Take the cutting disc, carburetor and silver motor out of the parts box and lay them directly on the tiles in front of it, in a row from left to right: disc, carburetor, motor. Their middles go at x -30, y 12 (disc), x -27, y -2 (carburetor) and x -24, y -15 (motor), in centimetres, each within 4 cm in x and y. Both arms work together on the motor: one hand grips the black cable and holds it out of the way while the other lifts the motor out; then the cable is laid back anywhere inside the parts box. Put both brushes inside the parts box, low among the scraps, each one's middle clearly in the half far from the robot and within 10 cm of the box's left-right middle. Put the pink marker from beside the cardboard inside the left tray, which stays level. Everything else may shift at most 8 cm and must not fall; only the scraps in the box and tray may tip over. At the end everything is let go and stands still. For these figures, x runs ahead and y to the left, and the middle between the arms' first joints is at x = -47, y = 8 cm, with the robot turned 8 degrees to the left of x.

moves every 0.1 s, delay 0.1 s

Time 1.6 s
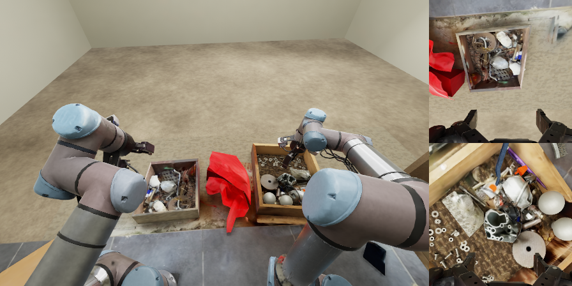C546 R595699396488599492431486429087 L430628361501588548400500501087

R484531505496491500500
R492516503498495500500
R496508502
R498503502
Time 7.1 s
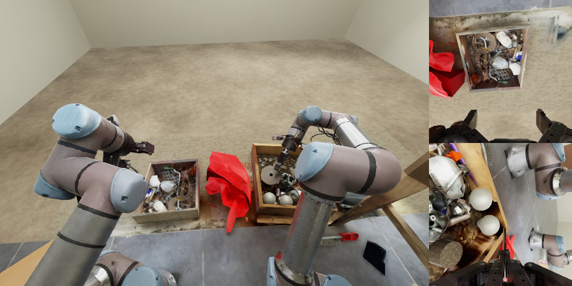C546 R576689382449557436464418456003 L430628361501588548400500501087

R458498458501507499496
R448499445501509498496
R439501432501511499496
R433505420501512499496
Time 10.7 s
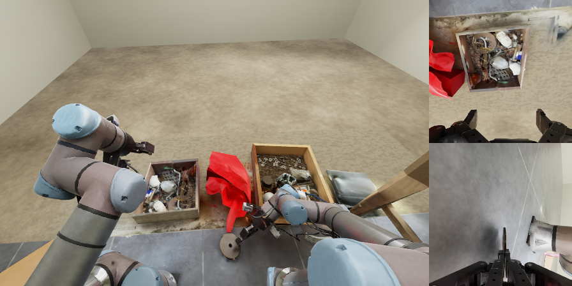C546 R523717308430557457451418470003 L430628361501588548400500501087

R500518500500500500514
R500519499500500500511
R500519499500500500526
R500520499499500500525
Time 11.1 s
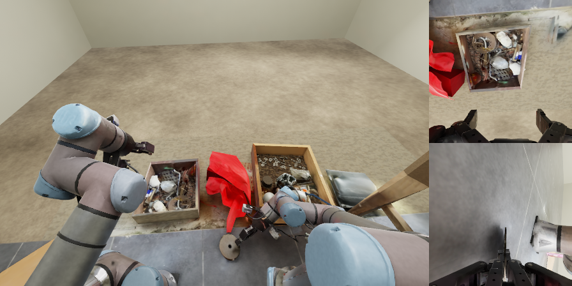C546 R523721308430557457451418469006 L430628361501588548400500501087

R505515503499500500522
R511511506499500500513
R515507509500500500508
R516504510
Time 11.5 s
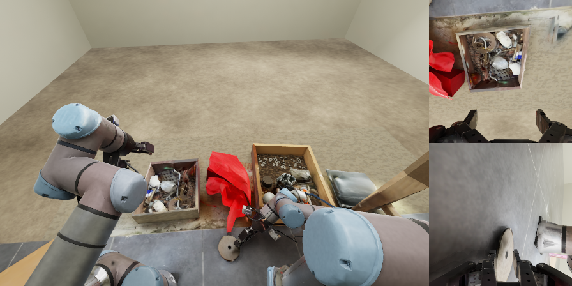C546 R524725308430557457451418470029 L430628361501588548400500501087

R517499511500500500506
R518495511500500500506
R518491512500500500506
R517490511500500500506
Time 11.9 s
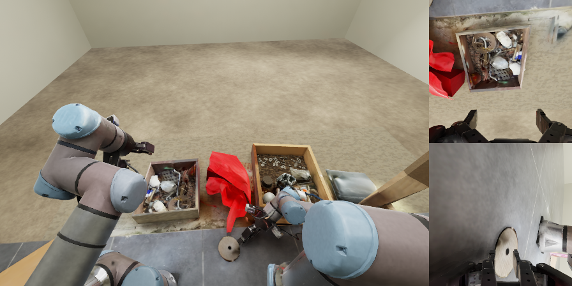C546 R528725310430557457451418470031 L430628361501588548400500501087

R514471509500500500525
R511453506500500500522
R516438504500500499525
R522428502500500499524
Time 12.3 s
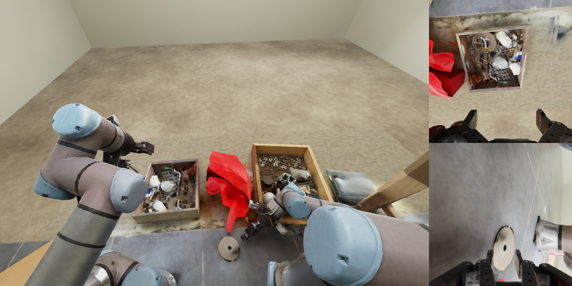C546 R531719312430557457452418470039 L430628361501588548400500501087

R520442501500500499516
R515459500
R509476499
R505488500
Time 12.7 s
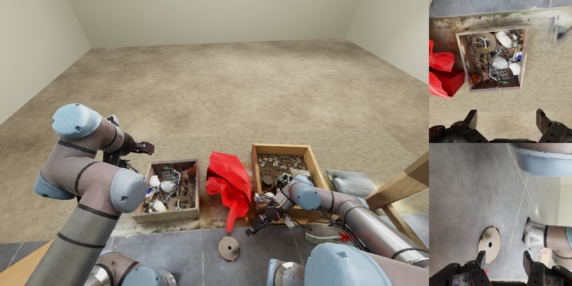C546 R536704313430557457451418470060 L430628361501588548400500501087

R503494500
R502497500
hold
hold
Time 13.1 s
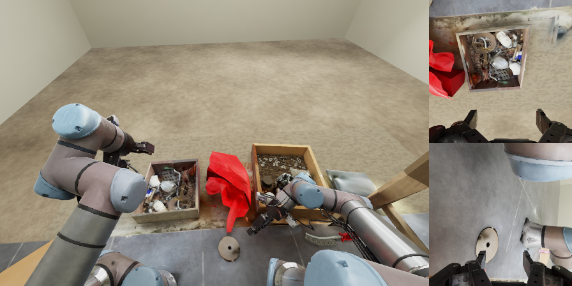C546 R536703313430557457451418470059 L430628361501588548400500501087

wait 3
R501502501501499501500
R505503503504499501500
R512506506508497501500
R520508509514496500500
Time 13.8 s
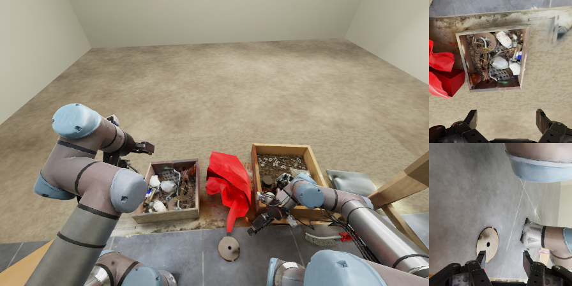C546 R537703313430558457451418469059 L430628361501588548400500501087

R529512512520493500500
R538514516525491499500
R548517518529489497500
R557518520533486495500
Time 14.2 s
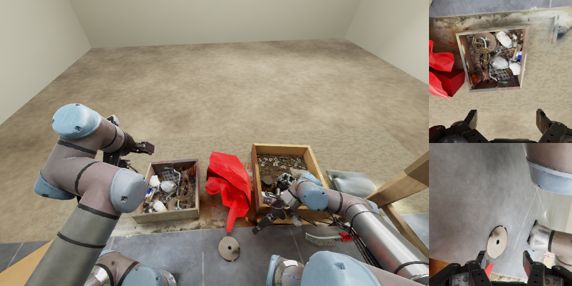C546 R543705316433564463453424455059 L430628361501588548400500501087

R565519521535484493500
R573520520537482490500
R580520519537480487500
R586519516536478484500
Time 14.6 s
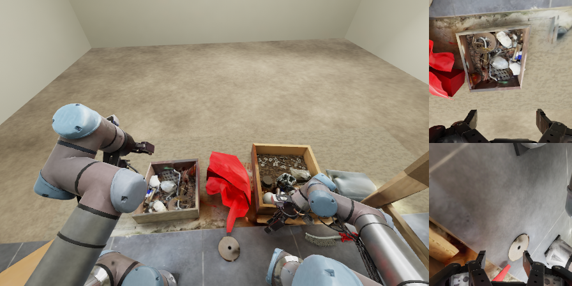C546 R558710321440577476457444430059 L430628361501588548400500501087

R591517512534476481500
R595514507530475479500
R597511501527475476500
R597507496523475475500
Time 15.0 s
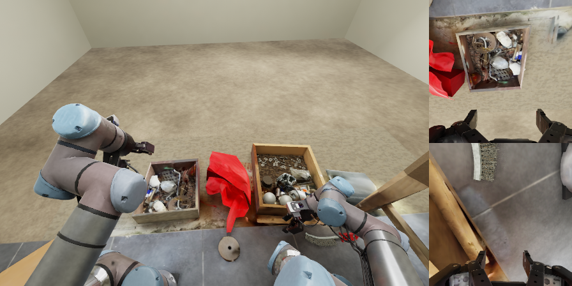C546 R580714324456589490466474410059 L430628361501588548400500501087

R595504490519476473500
R591501485514476473500
R586499480510478474500
R579496477506480475500
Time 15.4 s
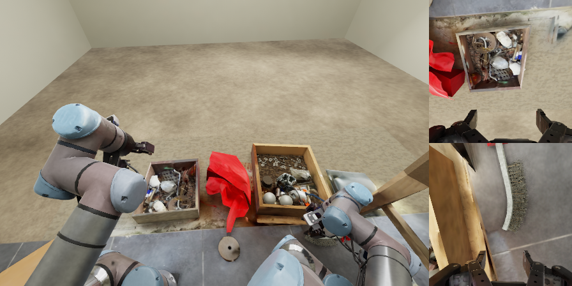C546 R603715322478598500482496402059 L430628361501588548400500501087

R571495475503482477500
R561494475501484479500
R551494477500487482500
R540494480499490486500
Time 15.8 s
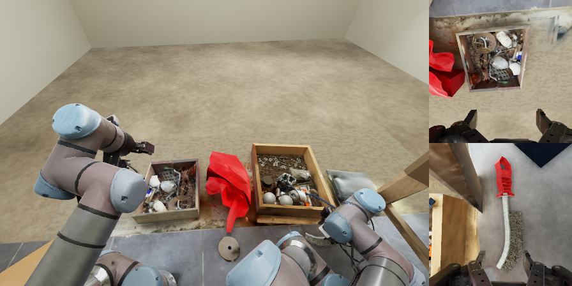C546 R620714316498600502498502400059 L430628361501588548400500501087

R528495485499493490500
R518497490499496494500
R510499494499497497500
R505500496
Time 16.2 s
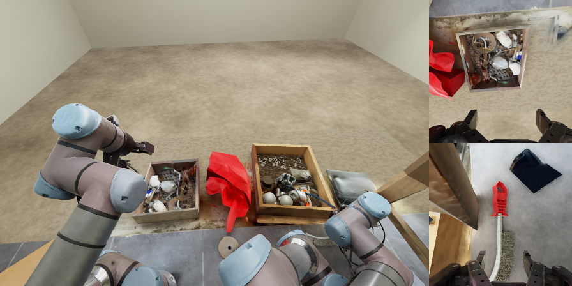C546 R628713312508600501504501400059 L430628361501588548400500501087

R502501498
hold
hold
hold
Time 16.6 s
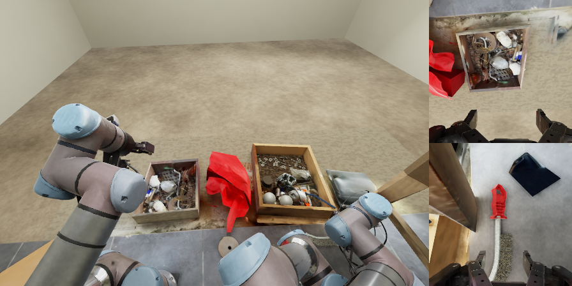C546 R629713312508600501506500400059 L430628361501588548400500501087

hold
R500506500
R501512500500501500500
R502517500
R503521500500502500500
R503523500
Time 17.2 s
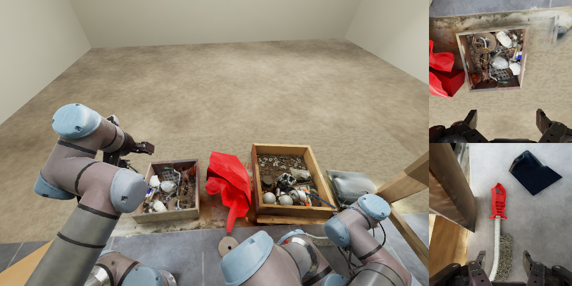C546 R629715311508600500506500400059 L430628361501588548400500501087

R503524500
R503524500
R503524500
R502524500
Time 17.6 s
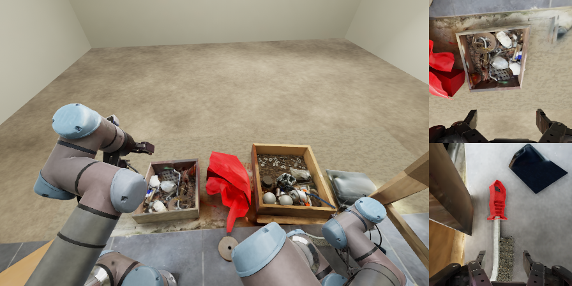C546 R630721311508600500504500400059 L430628361501588548400500501087

R502525500
R502524500
R502523500
R502522501
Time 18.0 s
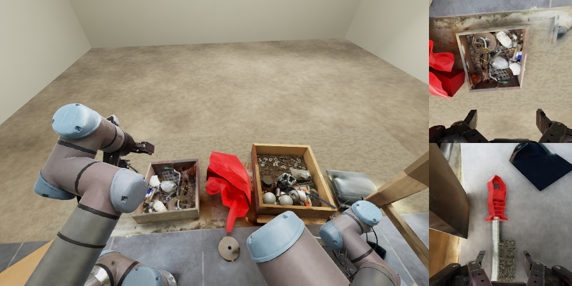C546 R631727311508600500504500400059 L430628361501588548400500501087

R502517501
R501513501
R501507500
R500503500
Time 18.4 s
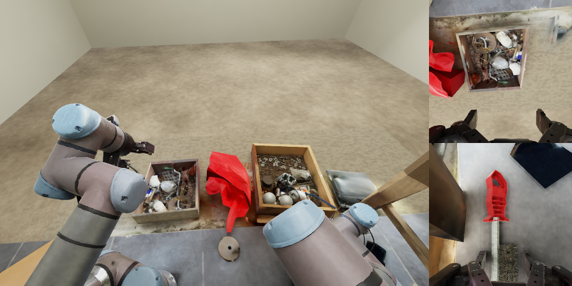C546 R631731311508600500504500400059 L430628361501588548400500501087

R500500500500501500460
R500498500500501500460
R500498500500501500460
R500497500
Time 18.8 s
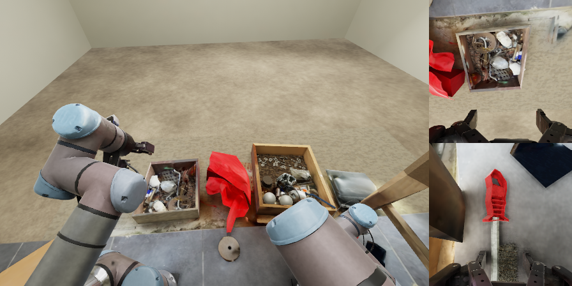C546 R631732311508600500504500400055 L430628361501588548400500501087

R501496501500500499460
R500500500
R500500500
hold
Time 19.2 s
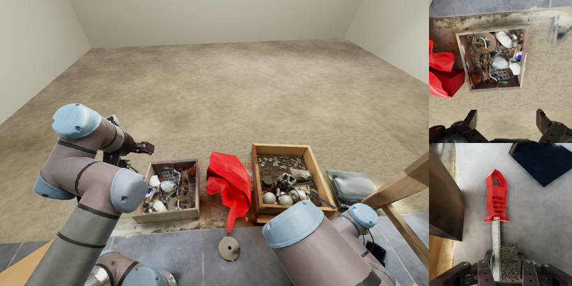C546 R631731311509600500504500400039 L430628361501588548400500501087

R500501500500500500514
hold
hold
R496481502500500501461
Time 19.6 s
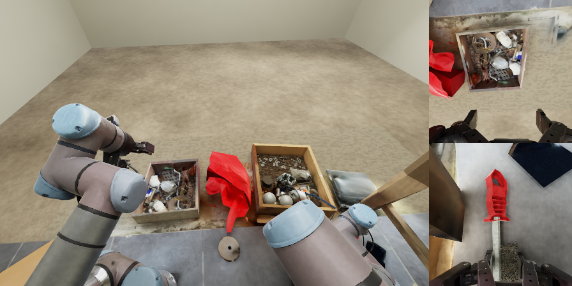C546 R631731311509600500504500400039 L430628361501588548400500501087

R492461504500500501461
R479447507500500501460
R466440508500500500460
R455439509500500500460
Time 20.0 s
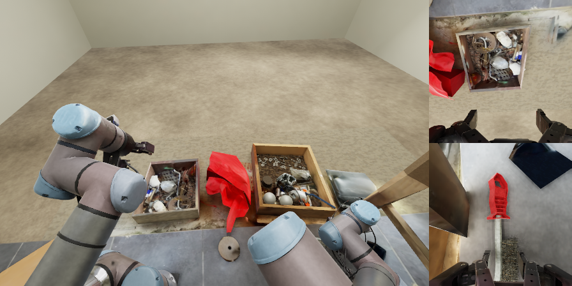C546 R629725312508600500504500400037 L430628361501588548400500501087

R500500500500500500469
R500500500500500500483
R509511498500500500488
R506508498500500500491
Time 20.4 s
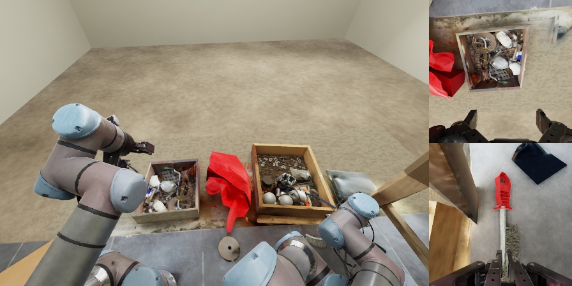C546 R625718313508600500504499400006 L430628361501588548400500501087

R503504499
hold
hold
hold
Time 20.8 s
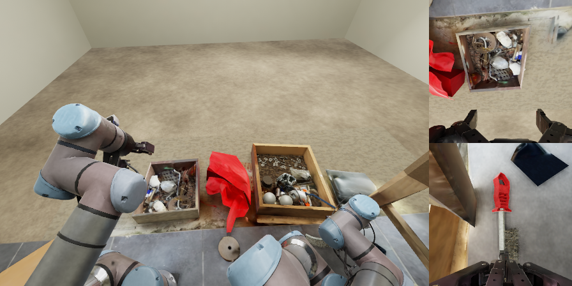C546 R626719313508600500504499400000 L430628361501588548400500501087

hold
hold
R500500500500500500514
R501501500500500500514
R502501499500500500514
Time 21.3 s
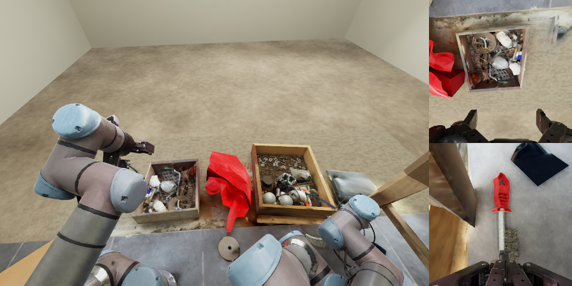C546 R626719313508600500504500400000 L430628361501588548400500501087

R503502499500500500514
R503502499500500500507
R503502499
R503502499
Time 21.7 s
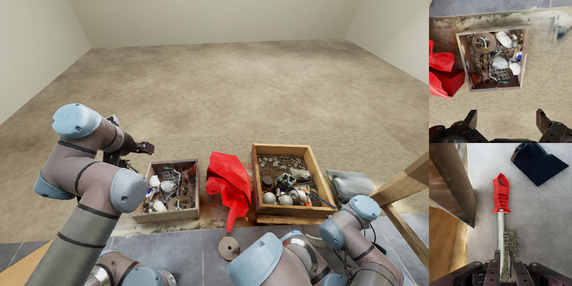C546 R626720313508600500504500400014 L430628361501588548400500501087

R503502499
R503502499500500500514
R503502499500500500514
R503502499500500500514
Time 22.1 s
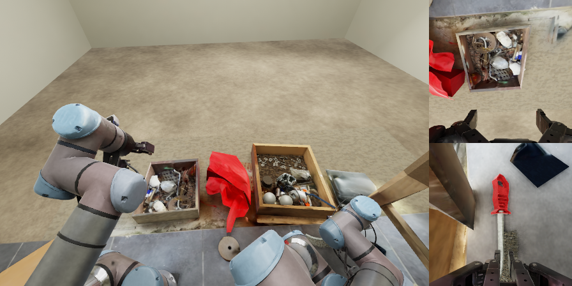C546 R627720312508600500504500400014 L430628361501588548400500501087

R503502499500499500514
R503502498500499500507
R503502498
R504502498
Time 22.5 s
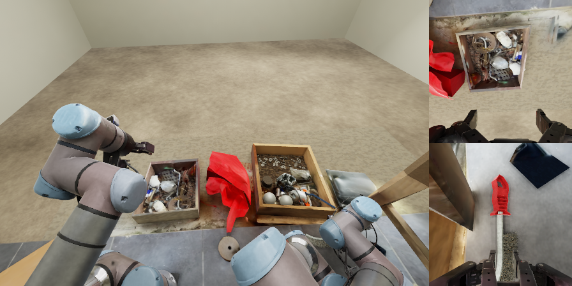C546 R628721312508600500504500400028 L430628361501588548400500501087

R503502499
R503502499500500500514
R503502499500500500514
R503502499500500500514
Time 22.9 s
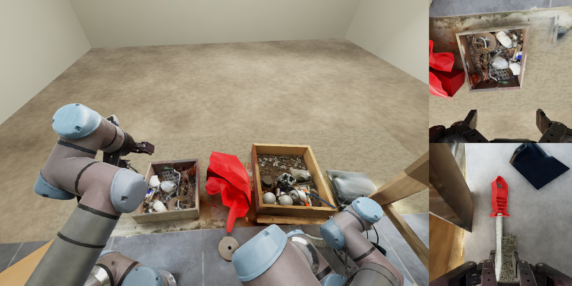C546 R629721312508600500505500400028 L430628361501588548400500501087

R503502499500500500514
R503502499500500500507
R503502499
R504502499
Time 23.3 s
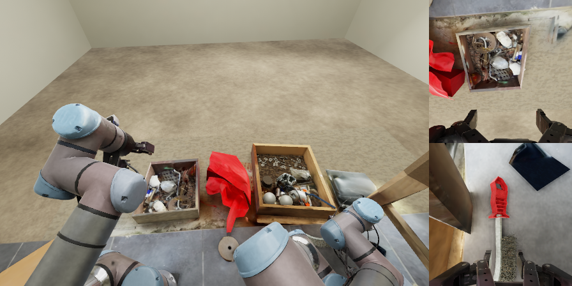C546 R629722311508600500504500400042 L430628361501588548400500501087

R503502499
R503502499500500500516
R503502499500500500516
R503503499500500500516
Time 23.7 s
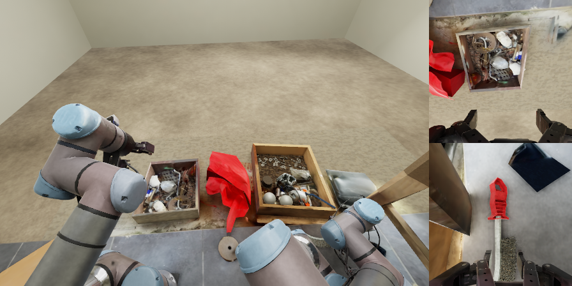C546 R630722311508600500504500400042 L430628361501588548400500501087

R503503499500500500516
R503503499500500500508
R503503499
R503503499
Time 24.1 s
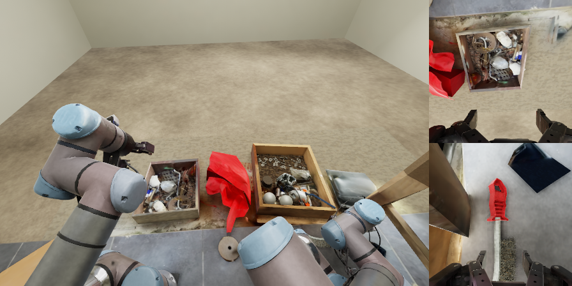C546 R631723311508600500504500400058 L430628361501588548400500501087

R502502499
R502503499
R501503499
R501503500
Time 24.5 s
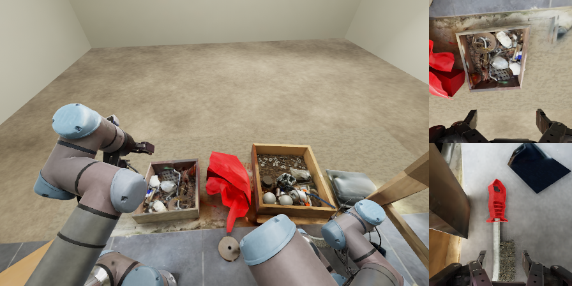C546 R631724311508600500504500400057 L430628361501588548400500501087

R501504500
R502504500
R502504500
R502504499
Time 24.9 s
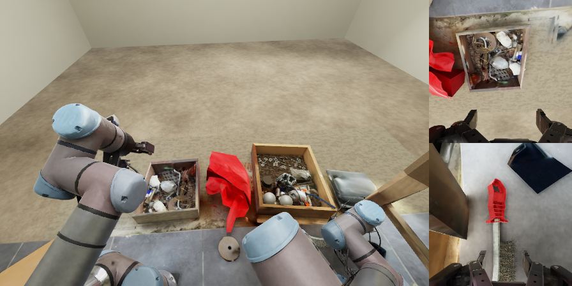C546 R632724311508600500504500400057 L430628361501588548400500501087

R501503499
R501503499
R501503500
R500504500
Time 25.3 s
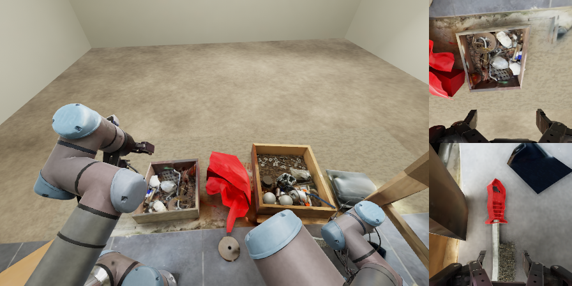C546 R632725310508600500504500400057 L430628361501588548400500501087

R500504500
R500504500
R500504500
R500504500
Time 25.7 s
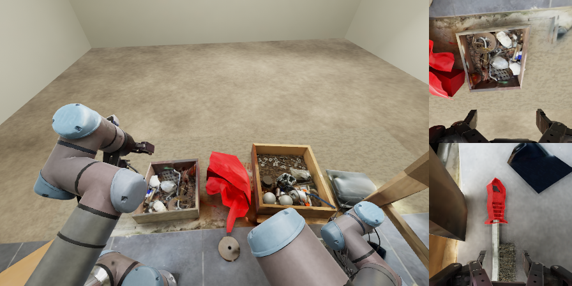C546 R632726310508600500504500400057 L430628361501588548400500501087

R500504500
R500504500
R500504500
R500504500
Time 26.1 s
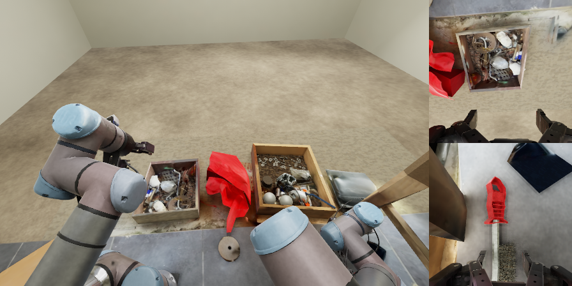C546 R632727310508600500504500400057 L430628361501588548400500501087

R500504500
R500504500
R500504500
R500504500
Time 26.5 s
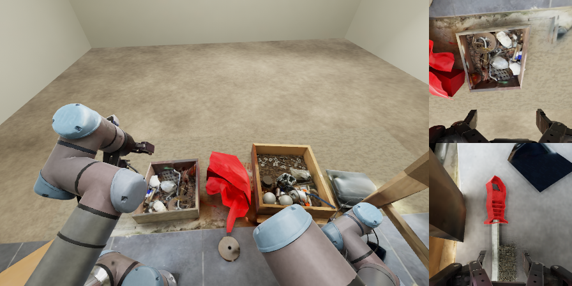C546 R632728310508600500504500400057 L430628361501588548400500501087

R500503500
R500503500
R500503500
R500504500
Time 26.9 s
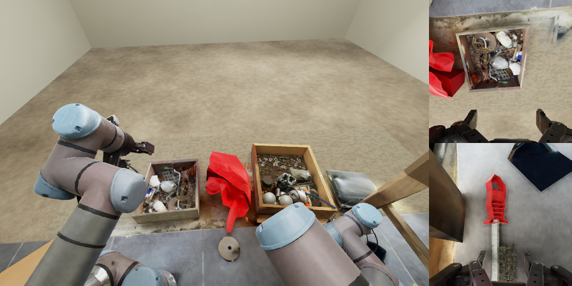C546 R632729310508600500504500400057 L430628361501588548400500501087

R500504500
R500504500
R500504500
R500504500
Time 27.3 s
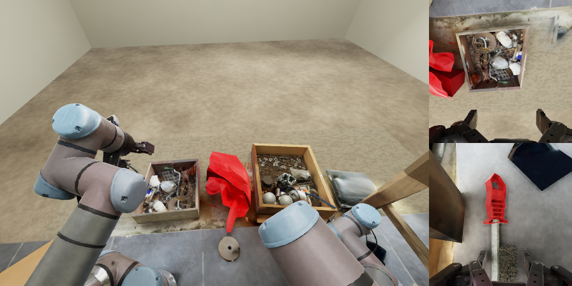C546 R632730310508600500504500400057 L430628361501588548400500501087

R500504500
R500504500
R500504500
R500503500
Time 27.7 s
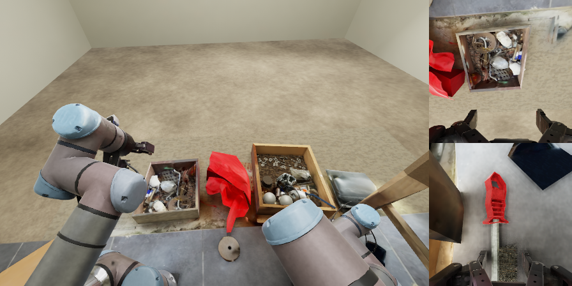C546 R632731310508600500504500400057 L430628361501588548400500501087

R500503500
R501503500
R501502500
R500502500
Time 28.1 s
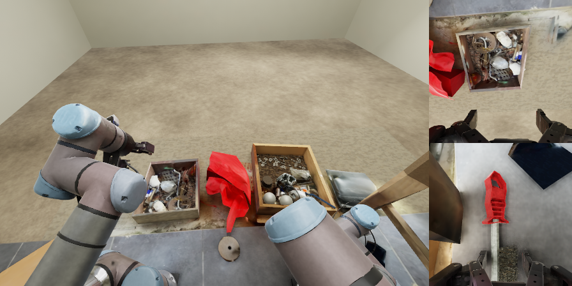C546 R632732310508600500504500400057 L430628361501588548400500501087

R500503500
R500503500
R500504500
R500500500
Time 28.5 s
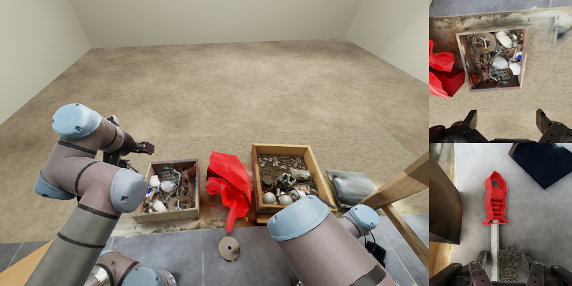C546 R632732310508600500504500400057 L430628361501588548400500501087

hold
R498495499
R498494499
R499495500
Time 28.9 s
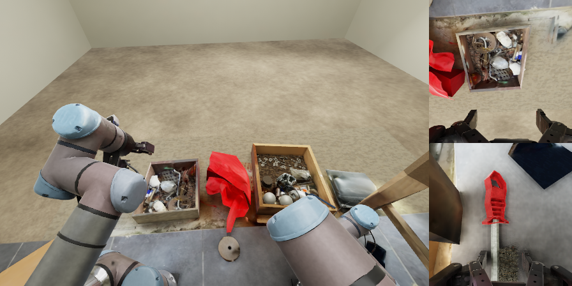C546 R632732310508600500504500400057 L430628361501588548400500501087

R501495500
R501497500
R501498500
hold
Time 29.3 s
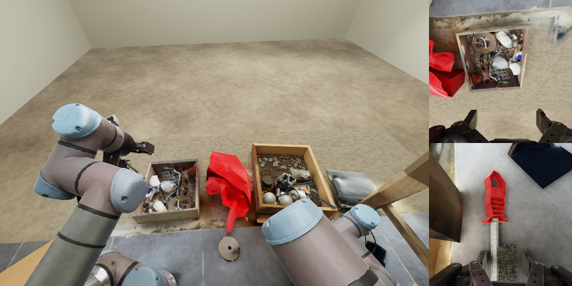C546 R631731310508600500504500400057 L430628361501588548400500501087

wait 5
R499498501
R499496502500499499500
R499496502500499499460
R499497502500499499460
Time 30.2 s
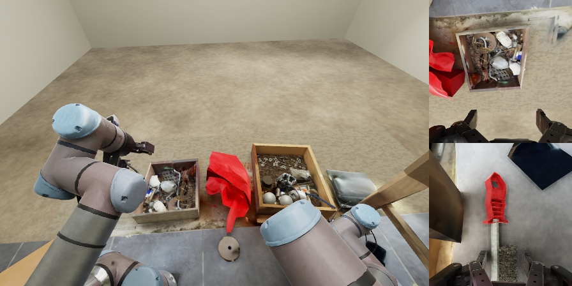C546 R632730310508600500505500400057 L430628361501588548400500501087

R499498501500500499460
hold
R500500500500500500460
R500500500500500500461
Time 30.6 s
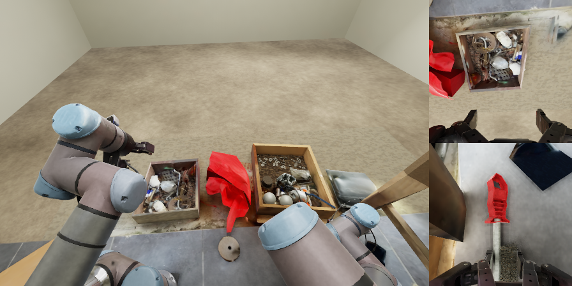C546 R632730311509600500505500400039 L430628361501588548400500501087

R500500500500500500461
R500500500500500500461
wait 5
R500499500
R500497500
R500495500
